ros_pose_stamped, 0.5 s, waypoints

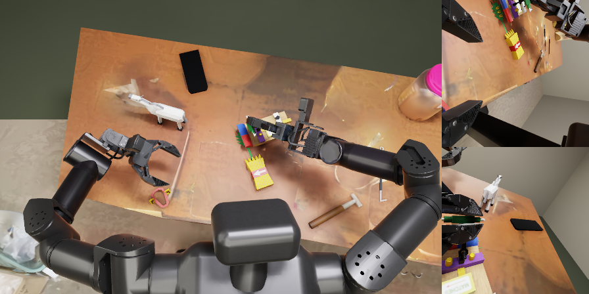R 517 -66 130, 48 75 -46, 22 -61 -76, 14. L 331 192 129, -30 -81 -50, -94 35 0, 99. Camera 13 58 1315, 32 -1 -95, -1 -100 1
right_pose: {position: {x: 0.5166, y: -0.0663, z: 0.1302}, orientation: {x: -0.853, y: 0.015, z: -0.275, w: 0.443}}
right_gripper: {position: 0.0135}
left_pose: {position: {x: 0.3311, y: 0.1922, z: 0.1289}, orientation: {x: 0.495, y: -0.712, z: 0.284, w: 0.409}}
left_gripper: {position: 0.0992}

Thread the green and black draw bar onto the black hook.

right_pose: {position: {x: 0.5134, y: -0.0594, z: 0.1261}, orientation: {x: -0.870, y: -0.010, z: -0.293, w: 0.397}}
right_gripper: {position: 0.0000}
left_pose: {position: {x: 0.3312, y: 0.1922, z: 0.1289}, orientation: {x: 0.495, y: -0.712, z: 0.284, w: 0.409}}
left_gripper: {position: 0.0997}
